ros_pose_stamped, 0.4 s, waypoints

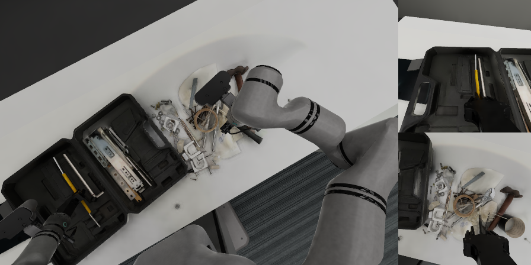R 258 -325 99, -4 -2 -100, 28 -96 1, 30. L 304 242 56, 39 6 -92, 16 -99 1, 8. Camera 246 -192 706, 6 -5 -100, -49 -87 1
right_pose: {position: {x: 0.2579, y: -0.3255, z: 0.0988}, orientation: {x: 0.990, y: 0.139, z: -0.024, w: 0.008}}
right_gripper: {position: 0.0295}
left_pose: {position: {x: 0.3037, y: 0.2422, z: 0.0556}, orientation: {x: -0.976, y: -0.079, z: -0.202, w: 0.013}}
left_gripper: {position: 0.0085}

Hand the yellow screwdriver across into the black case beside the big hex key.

right_pose: {position: {x: 0.2434, y: -0.3504, z: 0.0921}, orientation: {x: 0.984, y: 0.178, z: -0.029, w: 0.007}}
right_gripper: {position: 0.0300}
left_pose: {position: {x: 0.3020, y: 0.2434, z: 0.0404}, orientation: {x: -0.977, y: -0.076, z: -0.199, w: 0.013}}
left_gripper: {position: 0.0000}
